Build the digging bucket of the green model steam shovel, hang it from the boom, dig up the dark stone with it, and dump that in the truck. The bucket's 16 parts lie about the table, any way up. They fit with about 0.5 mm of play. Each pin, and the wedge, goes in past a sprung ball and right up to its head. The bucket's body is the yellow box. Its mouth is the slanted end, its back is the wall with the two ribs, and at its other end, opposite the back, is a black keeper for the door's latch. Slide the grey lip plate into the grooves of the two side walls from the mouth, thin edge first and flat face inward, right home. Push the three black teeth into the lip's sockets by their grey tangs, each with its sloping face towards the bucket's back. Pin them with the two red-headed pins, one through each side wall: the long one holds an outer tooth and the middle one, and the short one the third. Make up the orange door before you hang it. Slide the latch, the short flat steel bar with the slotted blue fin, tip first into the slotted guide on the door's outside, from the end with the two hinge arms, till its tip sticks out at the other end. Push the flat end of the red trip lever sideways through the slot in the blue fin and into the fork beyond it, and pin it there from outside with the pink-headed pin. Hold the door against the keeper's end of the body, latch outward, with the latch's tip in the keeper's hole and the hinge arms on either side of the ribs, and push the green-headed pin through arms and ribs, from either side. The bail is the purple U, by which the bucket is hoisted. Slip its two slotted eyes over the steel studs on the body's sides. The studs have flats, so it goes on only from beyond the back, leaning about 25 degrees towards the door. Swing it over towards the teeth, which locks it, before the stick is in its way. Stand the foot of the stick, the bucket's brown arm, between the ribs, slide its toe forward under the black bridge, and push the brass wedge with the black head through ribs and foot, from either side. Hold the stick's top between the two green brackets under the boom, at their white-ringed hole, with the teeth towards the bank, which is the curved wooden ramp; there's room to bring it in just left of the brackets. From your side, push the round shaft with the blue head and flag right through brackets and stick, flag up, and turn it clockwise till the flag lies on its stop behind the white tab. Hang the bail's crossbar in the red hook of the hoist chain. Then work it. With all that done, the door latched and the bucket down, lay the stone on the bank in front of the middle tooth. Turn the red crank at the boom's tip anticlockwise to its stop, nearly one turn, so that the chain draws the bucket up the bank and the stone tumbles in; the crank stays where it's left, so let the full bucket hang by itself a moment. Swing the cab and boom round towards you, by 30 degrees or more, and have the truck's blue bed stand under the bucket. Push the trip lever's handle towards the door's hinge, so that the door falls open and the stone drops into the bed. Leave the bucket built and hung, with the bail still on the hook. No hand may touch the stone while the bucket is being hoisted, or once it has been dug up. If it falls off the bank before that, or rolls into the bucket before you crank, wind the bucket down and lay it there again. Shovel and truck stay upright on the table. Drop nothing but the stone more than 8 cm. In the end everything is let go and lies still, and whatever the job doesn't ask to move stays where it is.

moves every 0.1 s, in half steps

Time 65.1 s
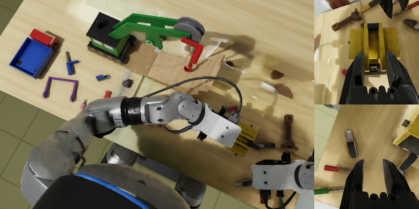C577 R566667242466594504498495600027e566606205 L550655266580552469454519413028e470636276

R496514469494486500500
R497514471494488500500
R496514469494486500500
R496512476494488500500
R497510477496490500500
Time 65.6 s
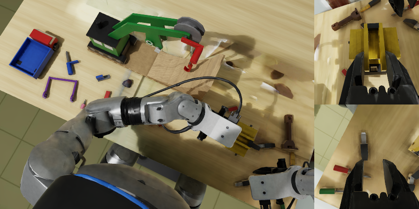C577 R566669237466594498489498599027e565606204 L550655266580552469454519413028e470636276

R497510477496492500500
R495510478496492500500
R498510479496492500500
R499508483496494500500
R500506489
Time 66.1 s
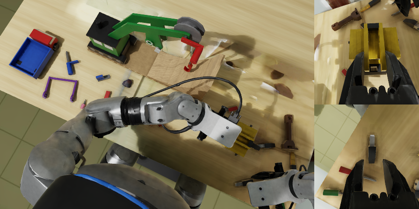C577 R565670234466594495484500599027e565606203 L550655266580552469454519413028e470636276

R501504493
R500504494
R500504494
R500504494
R501504493
R500504494
R500504496
R500504496
R502504495
R502504495
R500504494
R500504496
R500504496
R502504495
R500502496
R500502496
R500502496
R500504496
R500502496
R500502496
R500502496
R500504496
R500504496
R502504495
R498516496
R497528497
R497526499
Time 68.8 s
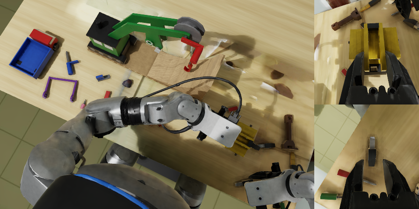C577 R564673234465594494484500599027e565608204 L550655266580552469454519413028e470636276

R500524496497498499500
R500522496
R498522496
R500514496
R500514496
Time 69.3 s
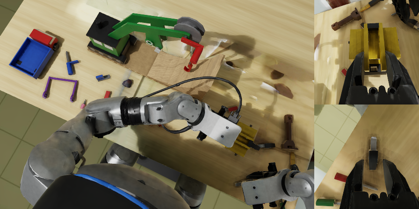C577 R564677234466594494483500599027e564611205 L550655266580552469454519413028e470636276

R498516496
R498520496
R498518496
R498512496
R500506496
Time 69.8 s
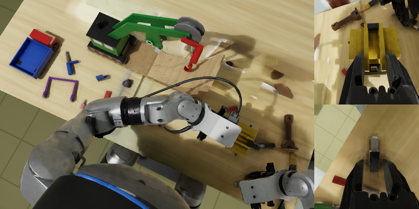C577 R564679233466594494484501599027e564612206 L550655266580552469454519413028e470636276

R498504496
R498504496
R498504496
R498504496
R499504498
R498504496
R498504496
R498502496
R498504496
R498504496
R500502496
R500502496
R500502496
R500502496
R498502496
R498502496
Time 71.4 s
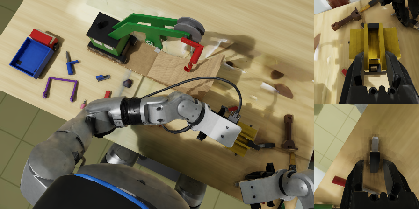C577 R564680233466594494484501599027e564612206 L550655266580552469454519413028e470636276

hold
hold
R499502498498500501478
R499502498498500501478
R500502500500500500489
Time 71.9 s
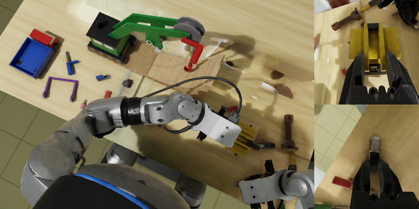C577 R564680233466594493483501599012e564612206 L550655266580552469454519413028e470636276

R498500501500500500494
R500500500500500500494
R502502499500500500494
R500502500
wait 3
R501474497499506498490
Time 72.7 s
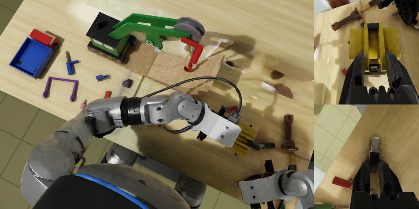C577 R564679233466594493484501599012e564611205 L550655266580552469454519413028e470636276

R501448497501510497490
R496442502504524494490
R492456506506534493490
R495468513508540492490
R500470522510542492490
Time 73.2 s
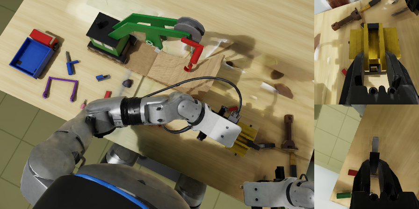C577 R565670232472596500504501600012e564601199 L550655266580552469454519413028e469636276

R506474534510538492490 L477486503495498498490
R508478540508532492490 L461474505490494498490
R508484540507526495490 L456464503488494496490
R511486530504522494490 L464462498489496494490
R506490519503514497490 L480476498492498497490
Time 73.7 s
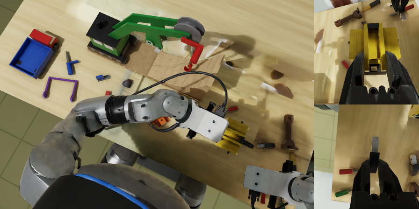C577 R566667238478597509524496597012e564598198 L542651268582549470458515410028e463637276

R506490519503512497490 L494488492492498497490
R507488523503512497490 L504494488490498498490
R508488525503514497490 L506496484490496498490
R507490521501512497490 L505496487490496498490
R503492518502510499490 L505496487490498498490
